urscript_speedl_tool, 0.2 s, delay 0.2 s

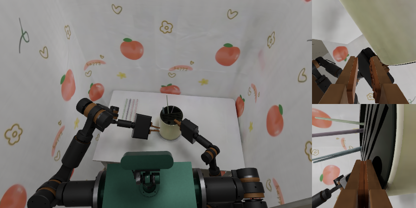R 106 1001 567, -67 16 72, 11 99 -12, 0. L -6 1038 535, 93 36 1, 20 -53 83, 11. Camera 1207, -1 82 57, 100 2 0

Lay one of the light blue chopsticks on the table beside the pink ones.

speedl(in_tool([0.000, 0.011, 0.002, -0.11, 0.03, -0.02]), a=5) # right
rq_move(255) # right
speedl(in_tool([-0.097, 0.134, -0.012, -0.66, -0.21, -0.59]), a=5) # left
rq_move(216) # left
